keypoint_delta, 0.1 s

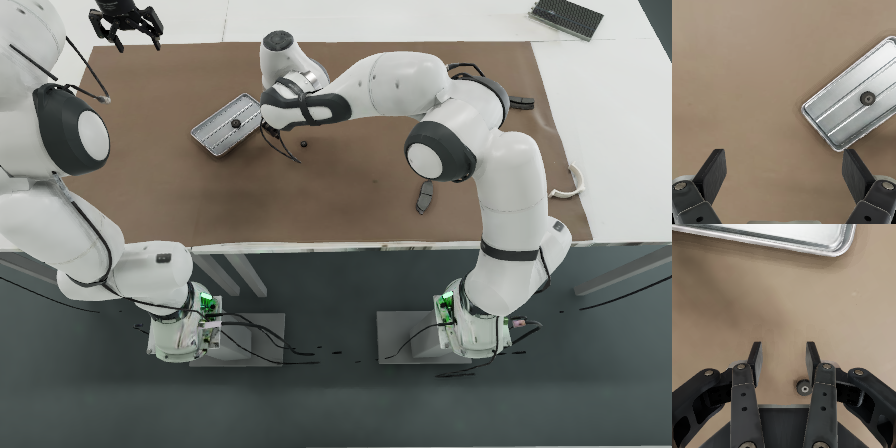R -168 904 732, -12 99 8, 57 0 82, 43. L -497 665 794, -3 100 -1, 99 3 11, 87. Camera 957, 0 91 42, 100 0 0

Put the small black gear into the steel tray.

R554510487503500504498500496
